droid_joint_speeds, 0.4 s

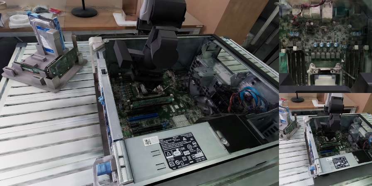R joints 18 112 79 -56 14 75, 333 108 46, 9 -23 -97, -84 -54 5, 39. Camera 723 143 398, -69 -11 -71, -27 96 11

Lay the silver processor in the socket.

[0.03, -0.05, -0.11, 0.11, 0.05, 0.03, 0.55]
